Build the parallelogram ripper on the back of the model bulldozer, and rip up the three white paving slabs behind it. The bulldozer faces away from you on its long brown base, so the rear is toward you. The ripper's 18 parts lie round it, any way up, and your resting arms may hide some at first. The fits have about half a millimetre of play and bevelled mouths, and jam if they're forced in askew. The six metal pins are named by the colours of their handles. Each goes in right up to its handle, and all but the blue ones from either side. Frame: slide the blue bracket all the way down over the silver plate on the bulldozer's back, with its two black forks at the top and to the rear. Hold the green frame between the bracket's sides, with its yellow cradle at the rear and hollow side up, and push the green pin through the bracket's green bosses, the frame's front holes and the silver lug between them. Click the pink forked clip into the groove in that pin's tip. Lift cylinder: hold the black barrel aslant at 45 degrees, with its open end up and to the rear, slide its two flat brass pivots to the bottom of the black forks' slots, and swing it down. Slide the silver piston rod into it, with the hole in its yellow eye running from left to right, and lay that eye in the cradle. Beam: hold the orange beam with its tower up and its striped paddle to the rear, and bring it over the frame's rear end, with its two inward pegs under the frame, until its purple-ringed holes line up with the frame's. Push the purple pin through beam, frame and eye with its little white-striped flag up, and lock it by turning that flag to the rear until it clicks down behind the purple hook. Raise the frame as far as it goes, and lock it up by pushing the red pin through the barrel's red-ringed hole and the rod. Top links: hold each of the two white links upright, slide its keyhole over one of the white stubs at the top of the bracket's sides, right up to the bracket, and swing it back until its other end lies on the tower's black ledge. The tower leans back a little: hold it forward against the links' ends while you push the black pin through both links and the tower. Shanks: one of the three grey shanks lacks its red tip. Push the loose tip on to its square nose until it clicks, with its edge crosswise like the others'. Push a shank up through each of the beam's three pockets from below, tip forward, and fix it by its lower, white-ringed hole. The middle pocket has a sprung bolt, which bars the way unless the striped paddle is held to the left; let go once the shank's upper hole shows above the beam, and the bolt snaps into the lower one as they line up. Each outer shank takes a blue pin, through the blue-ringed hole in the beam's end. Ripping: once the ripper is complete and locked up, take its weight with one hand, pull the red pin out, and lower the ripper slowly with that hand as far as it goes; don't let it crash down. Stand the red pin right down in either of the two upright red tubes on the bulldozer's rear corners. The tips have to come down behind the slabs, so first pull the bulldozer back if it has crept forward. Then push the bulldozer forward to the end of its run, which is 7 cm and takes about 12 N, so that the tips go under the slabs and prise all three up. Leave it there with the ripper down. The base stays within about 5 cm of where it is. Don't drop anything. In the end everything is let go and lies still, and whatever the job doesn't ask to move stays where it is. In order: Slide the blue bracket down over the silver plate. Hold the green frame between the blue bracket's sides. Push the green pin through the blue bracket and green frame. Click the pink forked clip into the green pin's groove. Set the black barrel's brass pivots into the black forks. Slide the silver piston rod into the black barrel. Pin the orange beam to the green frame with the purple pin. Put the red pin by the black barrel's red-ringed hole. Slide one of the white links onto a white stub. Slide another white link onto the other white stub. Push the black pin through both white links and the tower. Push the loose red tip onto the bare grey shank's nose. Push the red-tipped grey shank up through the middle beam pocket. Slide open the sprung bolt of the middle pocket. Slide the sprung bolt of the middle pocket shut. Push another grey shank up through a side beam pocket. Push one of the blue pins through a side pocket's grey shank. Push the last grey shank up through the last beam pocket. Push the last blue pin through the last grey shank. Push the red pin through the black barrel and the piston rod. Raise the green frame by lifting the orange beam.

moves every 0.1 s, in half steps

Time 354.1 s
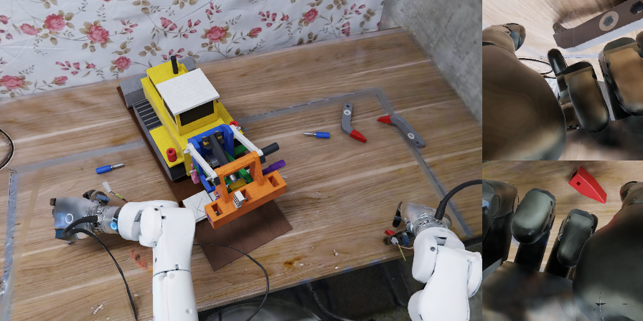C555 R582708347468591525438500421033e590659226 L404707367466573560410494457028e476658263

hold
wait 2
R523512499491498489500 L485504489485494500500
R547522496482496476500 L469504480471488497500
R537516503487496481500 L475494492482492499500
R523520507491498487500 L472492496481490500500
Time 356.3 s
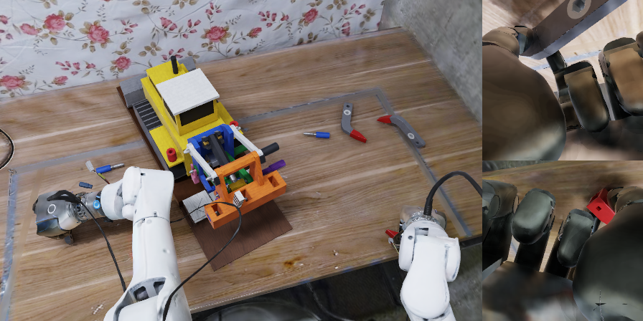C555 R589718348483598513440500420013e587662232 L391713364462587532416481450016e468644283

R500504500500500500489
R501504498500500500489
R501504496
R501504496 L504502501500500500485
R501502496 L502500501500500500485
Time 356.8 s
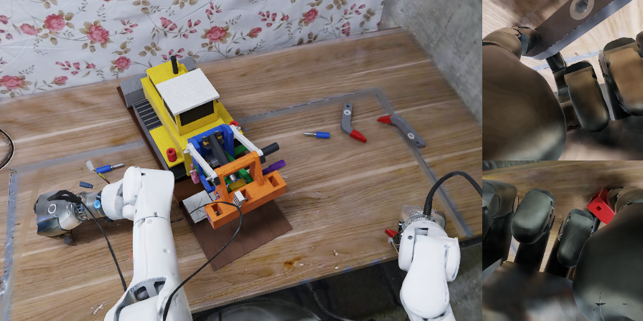C555 R589718349483597514440501420013e587662232 L391713364462587532416481450011e468644283

R501502498 L502500501500500500492
L500500500500500500492
L500500500500500500492
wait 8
R501478498 L500476500
R501452498 L500450500
R500430506 L497432503
R500422513 L495430503
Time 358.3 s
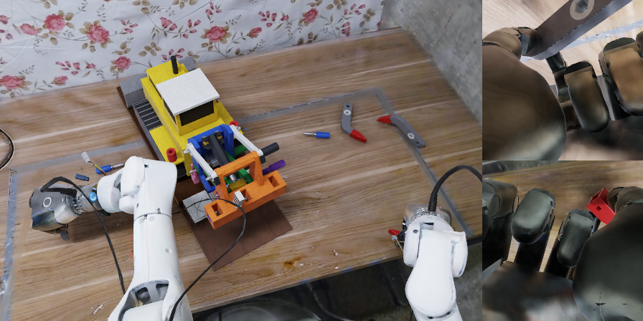C555 R589711346482598511440498420013e587662232 L391704364462587532415481450011e469645282

R502448513 L497456503
R502472515e487502502 L506492502
R501488509e485502500 L501504498
R500488508
R501488509
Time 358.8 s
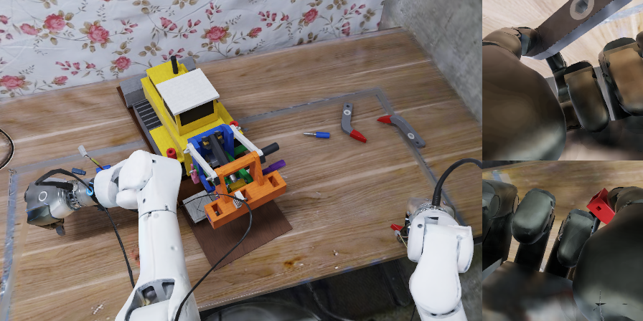C555 R589708347482598512440499420013e586663233 L392701364462587532415481450010e471645282

R501488509
R502490507
R501494504
R501498503
hold
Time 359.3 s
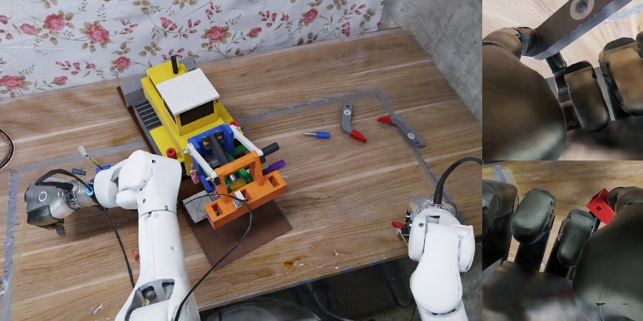C555 R589706348483598513440500420013e587662232 L392701364462587532415481450010e471646280

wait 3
R495492494505490506490 L510494488512512502492
R489484488509480511490 L520486475522524503492
R498480479510478509490 L529486461523532507492
R501482475508478507490 L533490460523532507492
R501484475508478507490 L533488462525532508492e526556355
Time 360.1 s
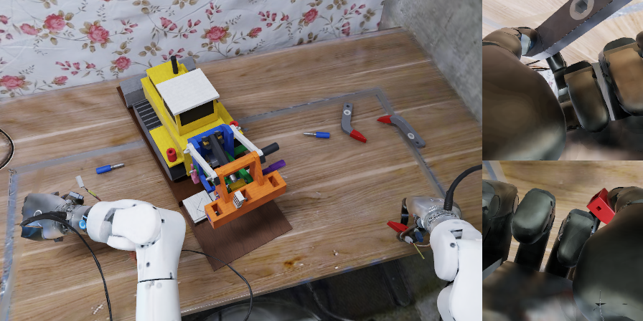C555 R585702346470594517455502411013e595657223 L396696359469577556407486466010e470661255

R499484475510478509490 L531490459525532506492e531540359
R501484475508478509490 L529498453522530503492
R502484473508478509490 L524496451522528503492
R499482477508478509490 L522488455524528505492
R499482477506478508490 L520488454524528505492
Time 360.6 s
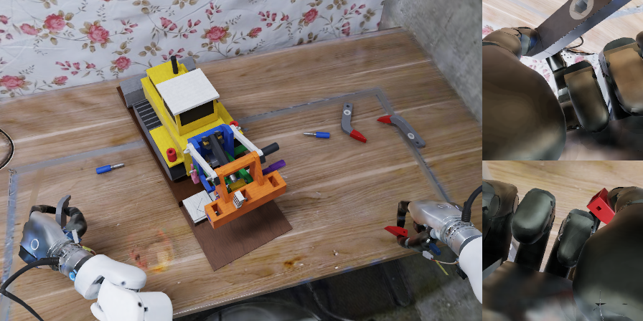C555 R581697342456588518474506404013e606647213 L404692352485561578401489490010e472666224

R495478482505478512490 L518488455524530505492
R492476485504480514490 L518488455523528507492
R491474489502480513490 L518488455523528507492
R488476490500480513490 L521488458524530505492
R485472495500480515490 L519490458522530503492
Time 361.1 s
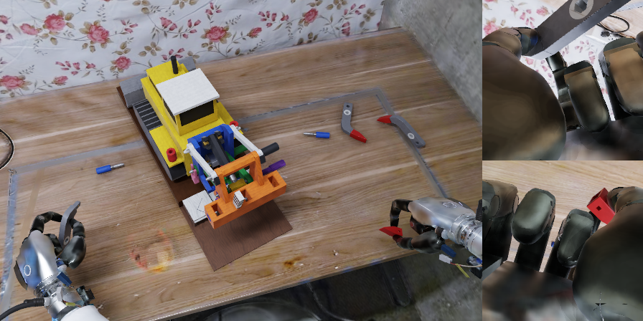C555 R575689339440579510492506401013e615642213 L410687344507540591402484515010e466663203

R480470496497480516490 L519490460520530502492
R479470500497482516490 L522486463521530500492
R475468505497482516490 L526484464520530498492
R473466506493482517490 L529482467519532493492
R470464508492482519490 L531482468517534493492
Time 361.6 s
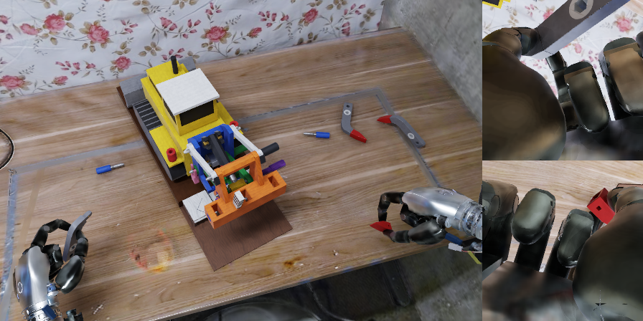C555 R567680338427568495508502400013e622643221 L418682336534522591409483538010e456658195

R470462510492484519490 L534480471516532490492
R470462510492484519490 L535478475512532487492
R467462511492484519490 L540474479510534482492
R465462512490484518490 L541470481508534481492
R464462510490484518490 L545472484505532478492
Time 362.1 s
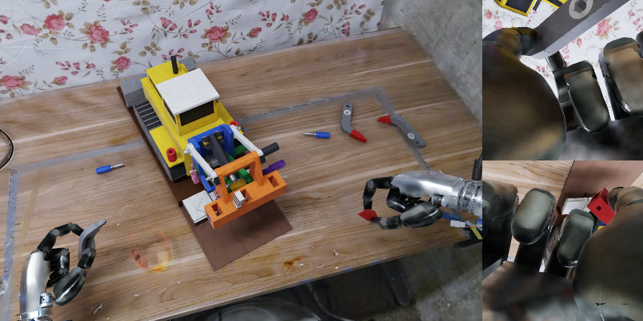C555 R557669339418553479523497403013e626646234 L427675330561505579422491562010e446655194

R462462509490484518490 L546472487503530478492
R459464510490484520490 L549472490497530476492
R459462510490484520490 L549470492496530474492
R457462510490484520490 L550470494492528472492
R455462509489486522490 L550472494490528472492e464474489
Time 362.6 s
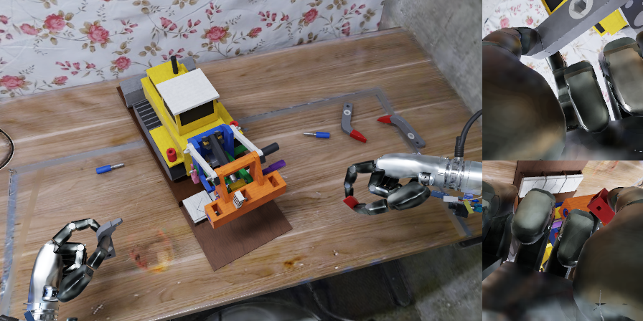C555 R547659340414535463537494407013e627650248 L437667329578491561439510579010e438651193

R453462509487486521490e508498555 L552470495489528474492e463472491
R451460508487486521490e510494555 L554472496489528474492
R450464507488488519490 L554470496488526471492
R448462507487490521490 L551470497488526471492
R443460508485490522490 L551468497487526473492
